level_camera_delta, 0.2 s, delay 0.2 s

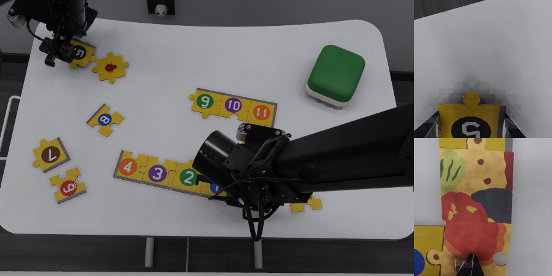R 83 696 224, 3 96 28, 98 2 -20, 0. L -253 688 514, -23 97 11, 30 -3 95, 50. Camera 711, 2 91 42, 100 -2 0

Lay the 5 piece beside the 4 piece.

R507509494496501499500 L496495502501500502490
